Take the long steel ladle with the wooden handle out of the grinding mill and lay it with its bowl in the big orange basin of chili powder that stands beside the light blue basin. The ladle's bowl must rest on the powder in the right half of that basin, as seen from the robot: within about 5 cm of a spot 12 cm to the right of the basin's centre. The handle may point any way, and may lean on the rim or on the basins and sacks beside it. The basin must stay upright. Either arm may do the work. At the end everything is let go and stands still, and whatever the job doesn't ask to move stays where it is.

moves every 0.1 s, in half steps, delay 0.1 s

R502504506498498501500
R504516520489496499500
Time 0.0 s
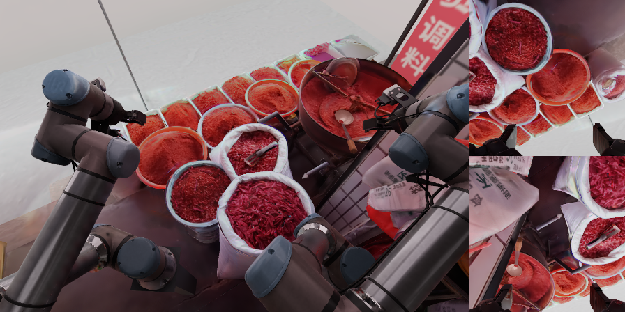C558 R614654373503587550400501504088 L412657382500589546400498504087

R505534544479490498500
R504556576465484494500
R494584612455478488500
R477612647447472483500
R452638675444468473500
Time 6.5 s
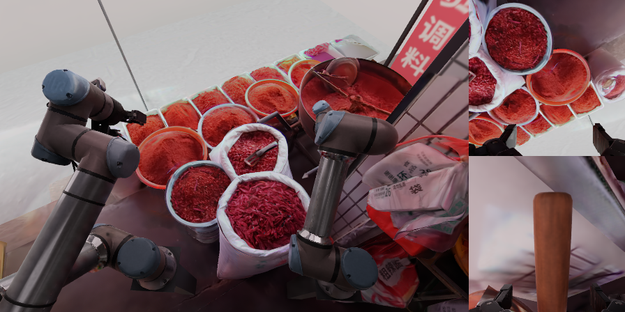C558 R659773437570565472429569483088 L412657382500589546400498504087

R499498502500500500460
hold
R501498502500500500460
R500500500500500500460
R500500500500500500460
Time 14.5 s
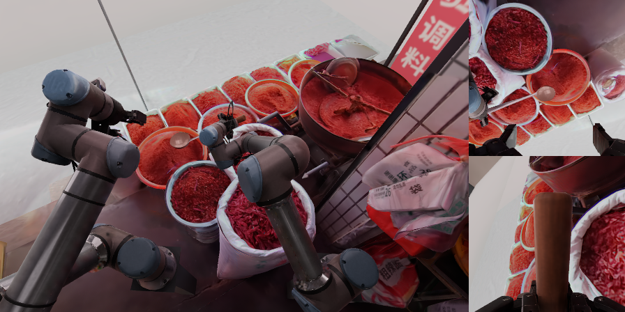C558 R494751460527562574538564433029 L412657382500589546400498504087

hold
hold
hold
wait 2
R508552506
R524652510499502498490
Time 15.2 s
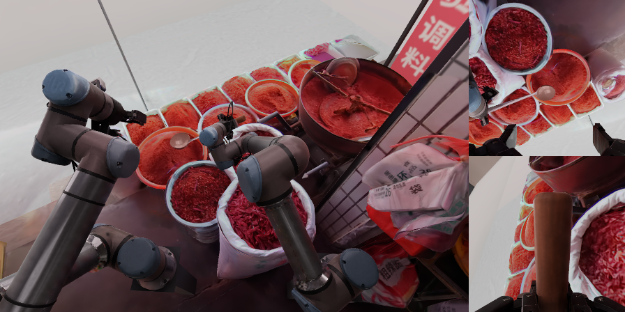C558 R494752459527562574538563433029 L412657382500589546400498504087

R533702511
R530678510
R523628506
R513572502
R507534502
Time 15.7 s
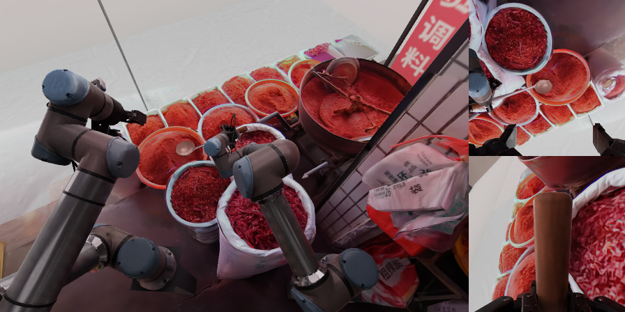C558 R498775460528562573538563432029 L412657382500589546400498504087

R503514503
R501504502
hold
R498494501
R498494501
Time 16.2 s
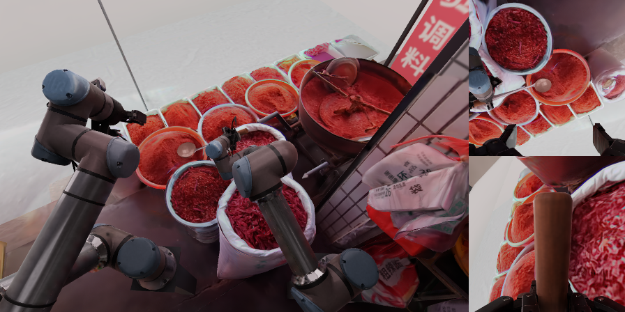C558 R498778461528562573538563432029 L412657382500589546400498504087

R498494501
R498494501
R498494501
R498494501
hold
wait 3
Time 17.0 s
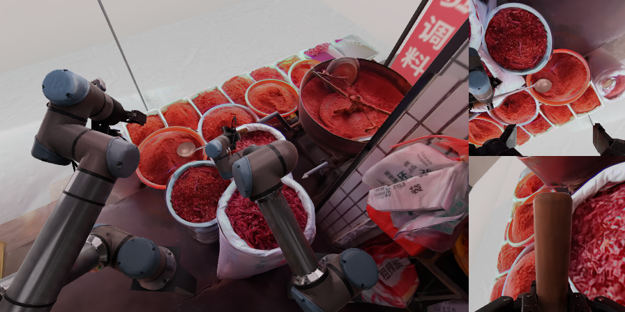C558 R498777461528562574538563433029 L412657382500589546400498504087

hold
R502504499
R502506499
R502508499
R502510499
R502512499
R502512499
R502512499
R502512499
R502512499
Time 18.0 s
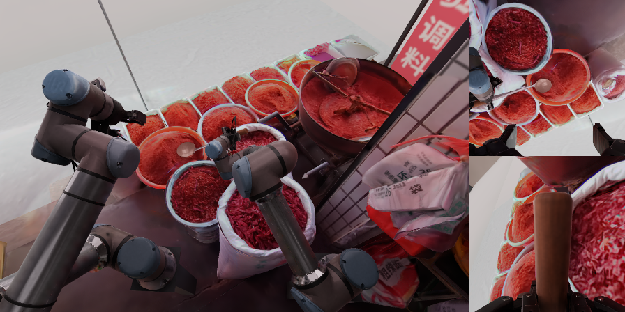C558 R498778461528562574538563433029 L412657382500589546400498504087

R502512499
R500512500
R500512500
R500512500
R502512499
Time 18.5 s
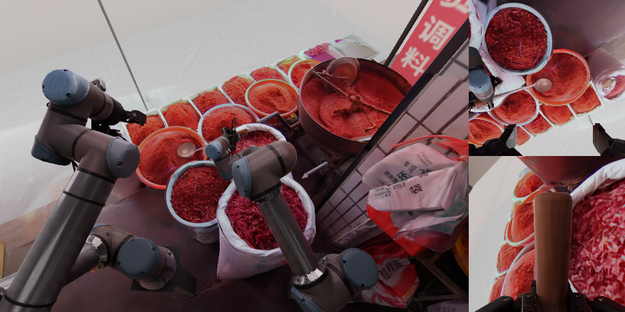C558 R498779461528562574538563432029 L412657382500589546400498504087

R502514499
R502514499
R502514499
R502512499
R502512499
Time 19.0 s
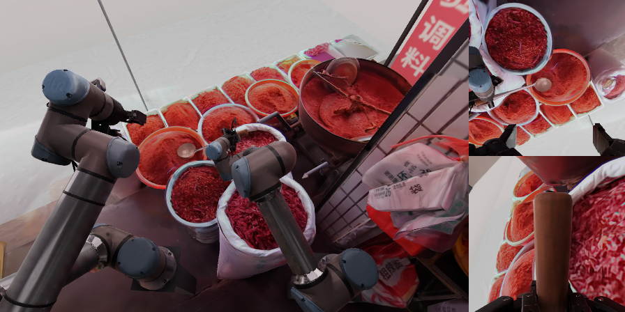C558 R498781461528562574538563433029 L412657382500589546400498504087

R502512499
R502512499
R500512500
R500512500
R500512500
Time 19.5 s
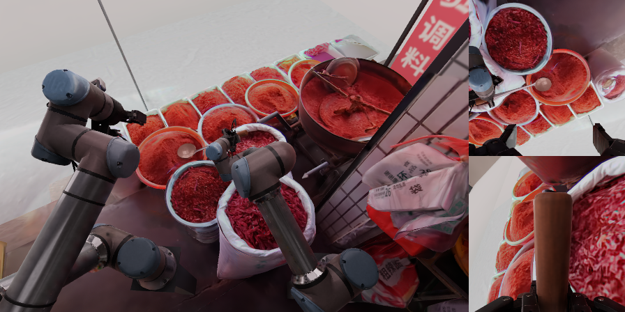C558 R498782461528562574538563433029 L412657382500589546400498504087

R502512499
R502512499
R502512499
R502514499
R502514499
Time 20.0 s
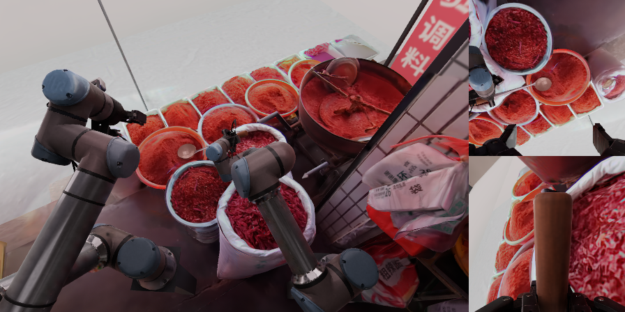C558 R498783461528562574538563433029 L412657382500589546400498504087

R502514499
R500500500
R500500500
R502498499
hold
R502498499500500500529
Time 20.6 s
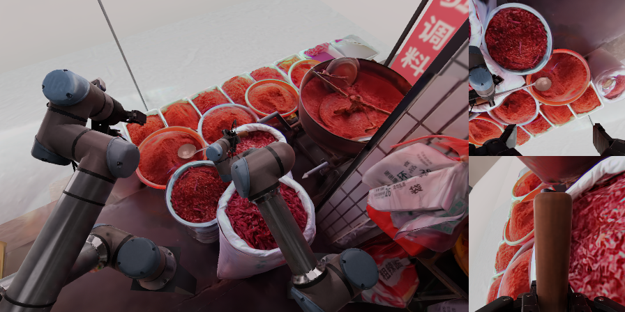C558 R498783461528562574538563433029 L412657382500589546400498504087

R502500499500500500529
R502500499500500500529
R502500499500500500529
R502500499500500500522
R502502499500500500506
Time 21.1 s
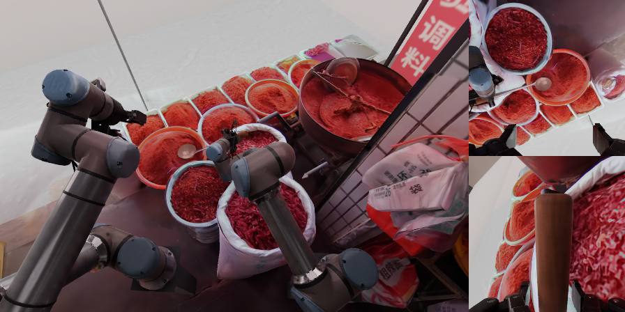C558 R498783461528562574538563433058 L412657382500589546400498504087

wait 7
R495490491
R492478481
R485454463500500500508
R479428450500500500508
R475400437500500500515
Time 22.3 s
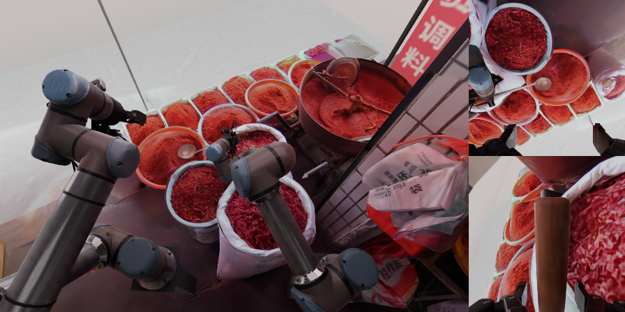C558 R497780458528562574538563433058 L412657382500589546400498504087

R472378427500500500515
R473366431500500500516
R476360434500500500515
R483374449500500500516
R486388460500500500515
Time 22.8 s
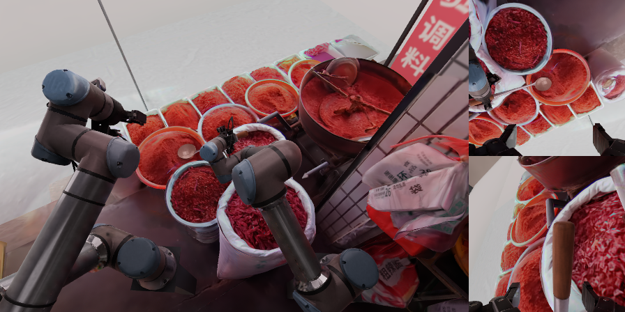C558 R493762449528562574538563432079 L412657382500589546400498504087

R492420473500500500509
R495448483500500500507
R497470490
R498484494
R499492498
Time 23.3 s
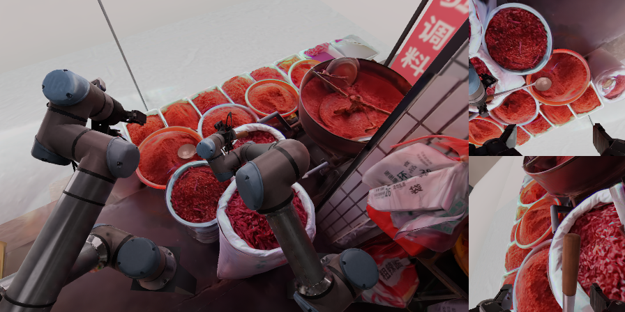C558 R492753445527562573538563432088 L412657382500589546400498504087

R499494498
hold
hold
hold
hold
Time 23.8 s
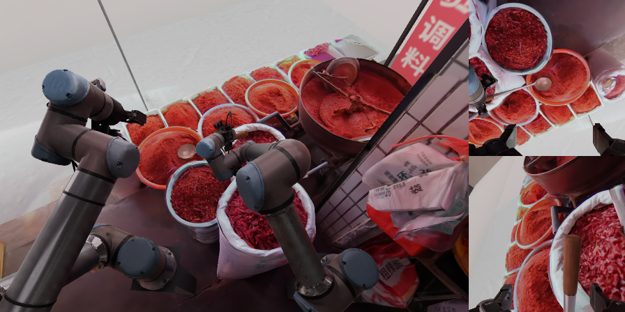C558 R492752445528562574538563432088 L412657382500589546400498504087

hold
hold
hold
hold
hold
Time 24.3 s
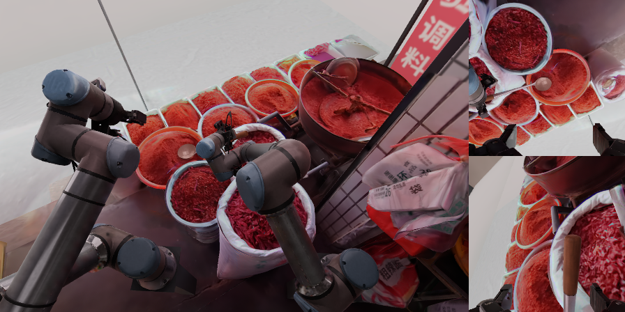C558 R492752445528562574538563433088 L412657382500589546400498504087

hold
hold
hold
hold
hold
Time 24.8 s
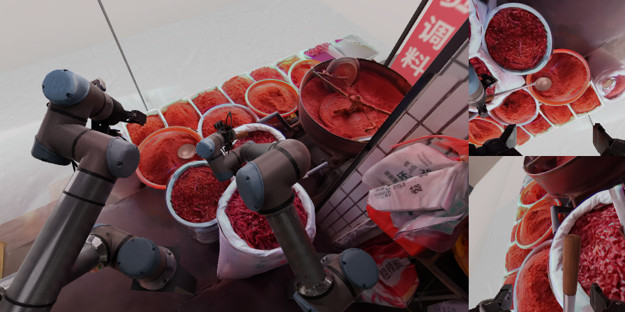C558 R492752445528562573538563432088 L412657382500589546400498504087

done
